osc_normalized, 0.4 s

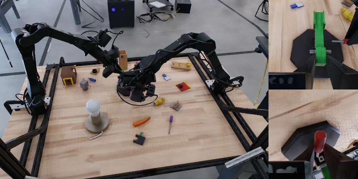R 45 -1 59, 55 22 -80, 17 91 37, 13. L 136 51 111, -12 -69 -72, -99 17 0, 16. Camera -659 95 726, 72 -11 -69, -15 -99 0

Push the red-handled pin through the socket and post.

[0.010, 0.036, -0.001, 0.010, -0.005, 0.011, 1.00, 0.000, 0.000, 0.000, 0.000, 0.000, 0.000, 1.00]
